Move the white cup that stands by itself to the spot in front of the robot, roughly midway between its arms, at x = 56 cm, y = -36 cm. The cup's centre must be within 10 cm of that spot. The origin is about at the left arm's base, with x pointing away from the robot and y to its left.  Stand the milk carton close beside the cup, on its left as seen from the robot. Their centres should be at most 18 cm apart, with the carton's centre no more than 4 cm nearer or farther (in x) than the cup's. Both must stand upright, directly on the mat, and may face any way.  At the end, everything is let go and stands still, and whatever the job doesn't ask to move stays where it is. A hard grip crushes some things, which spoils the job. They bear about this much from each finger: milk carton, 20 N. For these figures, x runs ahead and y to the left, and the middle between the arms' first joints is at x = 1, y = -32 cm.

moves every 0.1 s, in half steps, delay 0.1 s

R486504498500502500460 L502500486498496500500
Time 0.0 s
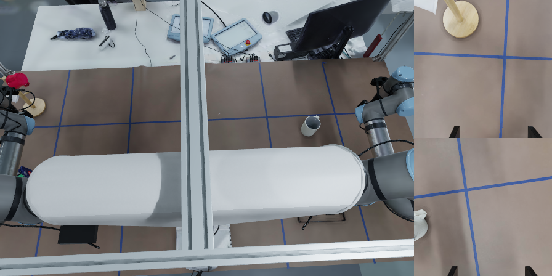C565 R697820429502600496599498490087 L275814416495600499599505509087

R474508497500504500460 L501498472494494497500
R434518493502512500460 L504496430487482494500
R398528491502520500490 L508492390481474492500
R353540486504532500460 L509488344473462489500
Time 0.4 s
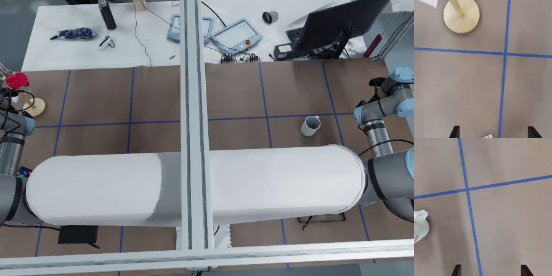C565 R695821428502600496599497488079 L275814414495600497599505511087

R319548482506542501474 L513486308467452486500
R295554479506550501488 L516484282464446484500
R281558478506556503492 L517484269462442482500
R287556477506552503500 L519484277464444480500
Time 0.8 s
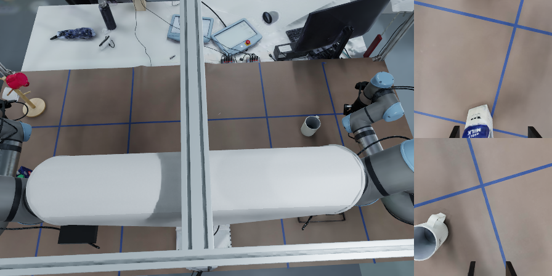C565 R678826427502600497597498475044 L276813395502599485596502526087

R299554478506548503500 L519484289466446480500
R337544482504536502500 L517486331474456483500
R373534484504526500500 L512488369479466486500
R417522489502516500500 L509492415487478491500
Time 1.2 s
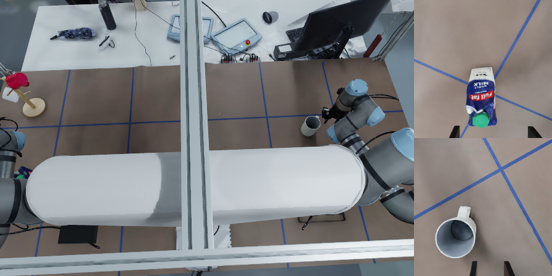C565 R651833424500600499588499453039 L278811366516595472587500549087

R450512495502510500500 L506496448492486495500
R472506497 L503498472496492498500
R486502500 L502498486
R492500501 L501498494
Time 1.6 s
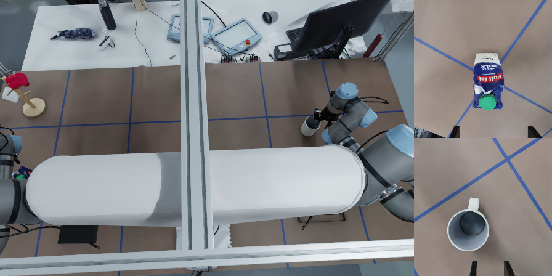C565 R644835423500600500586500448039 L279810358521593469583500555087

R496498502
R496498502
hold
hold
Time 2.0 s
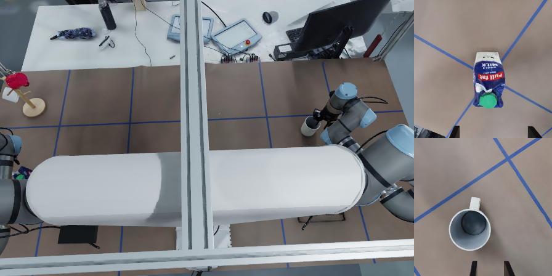C565 R643835423500600500585500448039 L279810358521593469583500556087

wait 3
R504506502 L500508498
R507510507 L502516496
R514526516 L503538488500496500500
R523542527 L506556483500494500500
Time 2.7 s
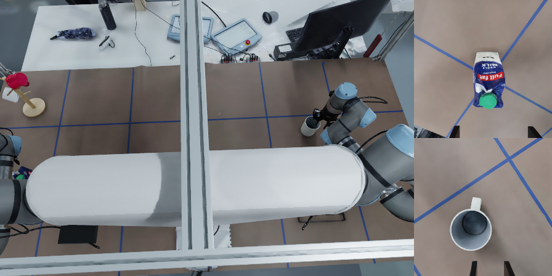C565 R642835424500600500586500448039 L279810358521593469583500556087

R530562538 L511580475500492500500
R537580544 L513596469500494500500
R534592540 L518600466
R529598533 L520600466
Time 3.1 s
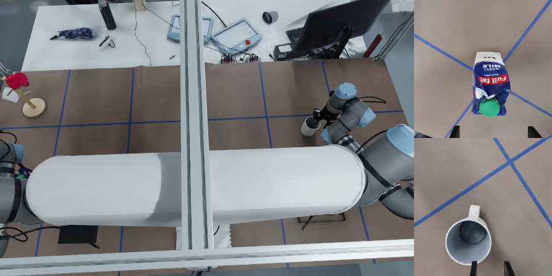C565 R646842428500600500586500448039 L280819355522593470581500558087

R520594522 L520590468
R513586513 L517580472
R507572507 L515568475
R504558502 L513558477
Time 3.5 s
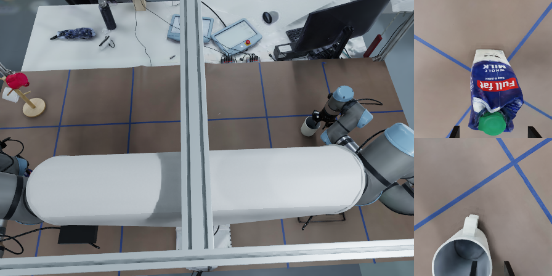C565 R648853431500600500586500448039 L283830352522593470581500559087

R504542500 L510544483
R502532500 L507532487
R502520500 L505522490
R502512500 L503514494
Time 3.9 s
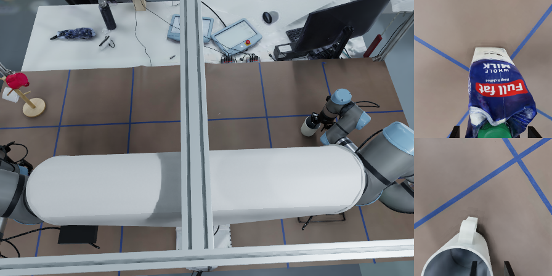C565 R649858431500600500586500448039 L284835350522593470581500559087

R502508500 L500508496
R502504500 L500504496
hold
hold
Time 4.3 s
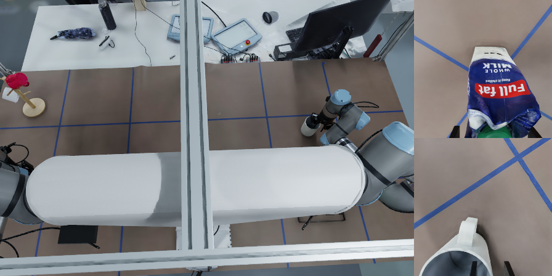C565 R649859431500600500586500448039 L285837349522593470581500559087

hold
hold
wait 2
R500500498500500500461 L500500502500500500480
R500500498500500500461 L500502502500500500480
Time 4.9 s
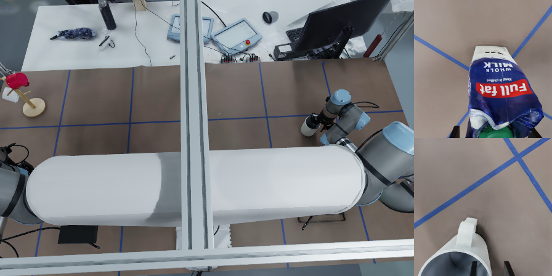C565 R649859431500600500585500448039 L285837349522593470581500559087

R500500500500500500461 L500502502500500500480
R500500500
R500500500500498500469 L500500502500500500492
R500500500500498500483
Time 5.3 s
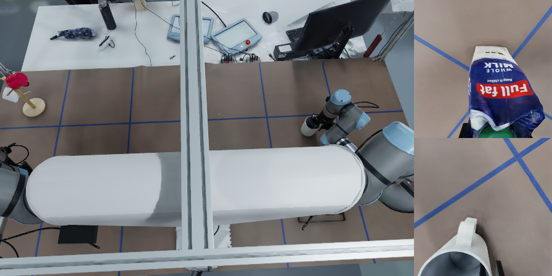C565 R649860431500600500585500448011 L284837349522593470581500559068

R500500500500500500495
R500500500500500500495
R500498500500500500495 L500496500
R500494500 L500492500
R500478500 L500476500
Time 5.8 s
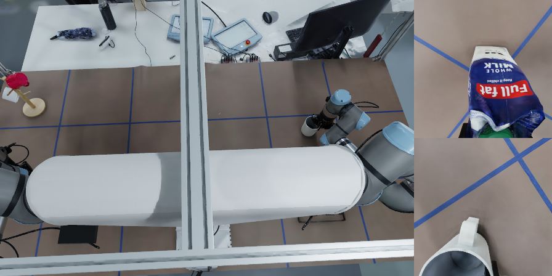C565 R649859431500600500586500449005 L284837349522593470581500559067

R500462500 L500460500
R502442498 L502442500
R500428500 L502428500
R500430500 L502430500
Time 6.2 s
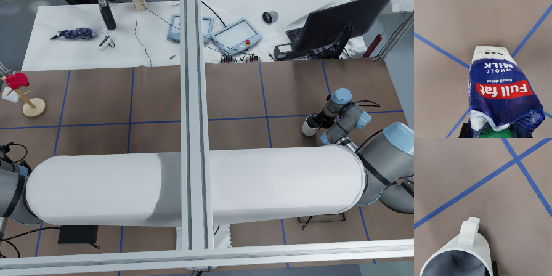C565 R649857431500600500586500449005 L284834349522593470581500559067

R500438500 L502438500
R500456500 L502456500
R500472500 L502472500
R502484500 L500484500
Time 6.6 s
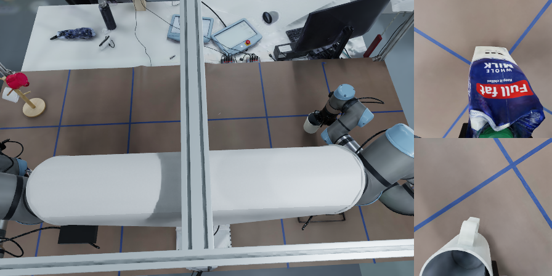C565 R649849431500600500586500449005 L284826349522593470581500559067

R502492500 L500492500
R502496500
hold
hold
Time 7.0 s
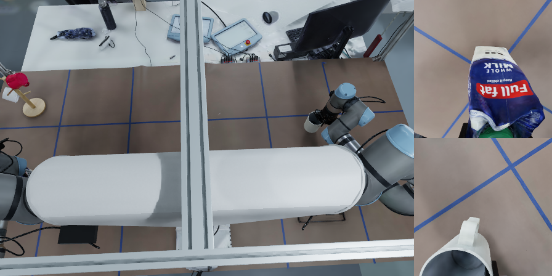C565 R649847431500600500586500449005 L284824349522593470581500559067

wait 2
R490502501 L513502506
R482502502 L525502511
R457502503 L563502527500506500500
R431502504 L596500543500510500500
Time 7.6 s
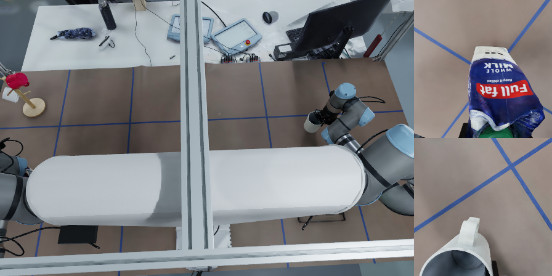C565 R648847431500600500586500448005 L286824350522593470581500559067

R395500506 L638500563500516500500
R366500507 L671500577500520500500
R342500507 L693500590500524500500
R326500507 L709500595500528498500
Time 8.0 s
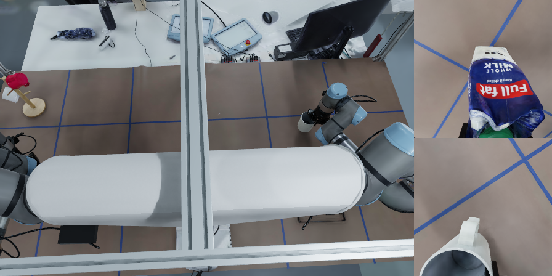C565 R640847432500600500586500448005 L297824355520593469583500555067

R316500508 L715500596500530498500
R312500507 L719500599500532498500
R308500507 L721500599500534500500
R308500507 L721500599500534500500
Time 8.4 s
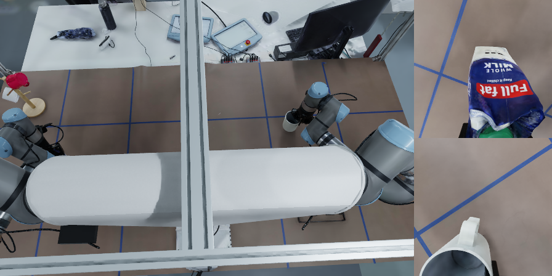C565 R617847433500600500586500448005 L325824369516593467590500544067

R308500507 L721500599500534500500
R306500507 L719500599500534500500
R306500507 L719500599500534500500
R306500507 L719500599500532500500
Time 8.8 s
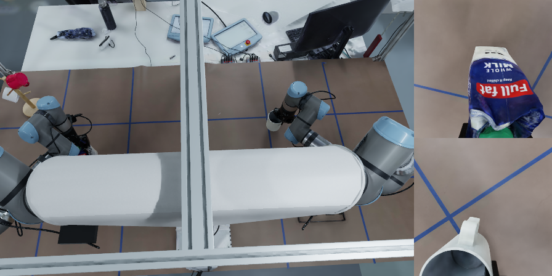C565 R597847434500600500586500448005 L348825379512593465595500532067

R308502507 L719502599498530500500
R308502507 L719500599498528500500
R308502507 L719500599498524500500
R308502507 L719500599500518500500
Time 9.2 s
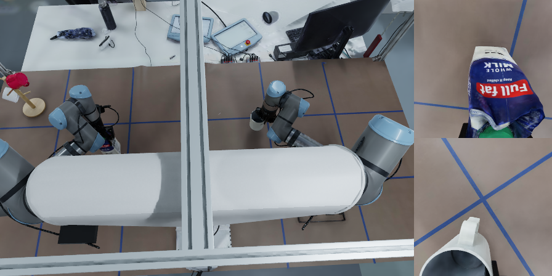C565 R571847435500600500586500448005 L377825393507593463598500518067

R308502507 L719500599500512500500
R308500507 L719500599500508502500
R308500507 L718500601
R308500507 L718498601
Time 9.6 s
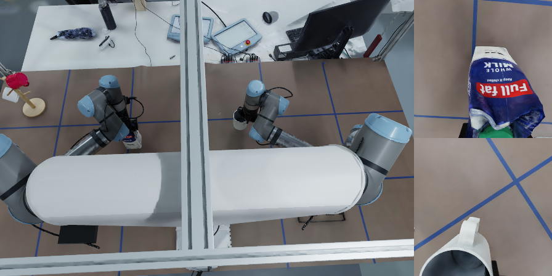C565 R548847437500600500586500448005 L403825405505593463599500511067

R308500505 L718498601
R310500505 L720498601
R322512505 L719500599
R337522504 L717500598
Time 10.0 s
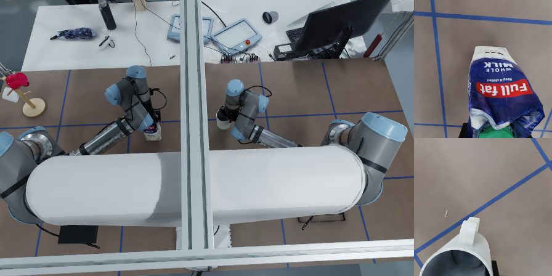C565 R526848438500600500586500448005 L429825418504593463599500511067

R367538503 L694516588
R395550503 L673532577
R428554500 L630548559
R452552499 L594558541
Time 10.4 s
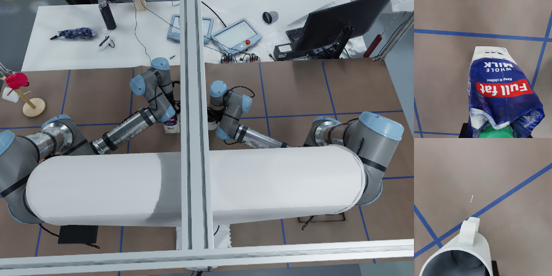C565 R510851439500600500586500448005 L450826428504593463599500511067

R470544499 L560556525
R482536498 L537550514
R488524499 L519538508
R492518497 L512528503
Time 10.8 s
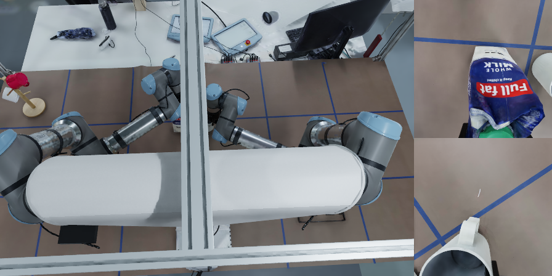C565 R505857439500600500586500448005 L461833432504593463599500511067

R494510497 L506518503
R496506498 L504510500
R496502498 L502506500
R496502498
